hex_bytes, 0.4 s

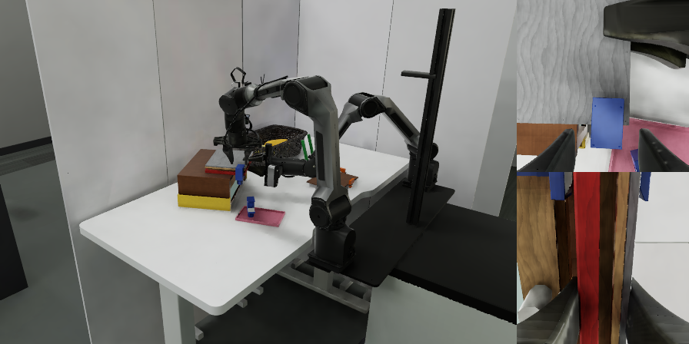R -36 513 1303, -99 -1 16, 1 -100 0, 26. L -55 468 1221, 5 92 38, 99 0 -14, 37. Camera 636, 0 38 92, 100 -1 0

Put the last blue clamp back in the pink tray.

800800800800800800FFF7707DF8CE7E880685D9DF
